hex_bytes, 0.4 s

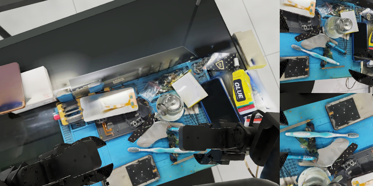R 149 837 45, -27 96 0, 1 0 100, 42. L -83 753 15, 51 84 20, 36 1 -93, 41. Camera 946, 0 98 21, 100 0 0

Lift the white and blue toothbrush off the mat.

7F27E986A7F980A80E98F8148258547BD7CF83A9DD
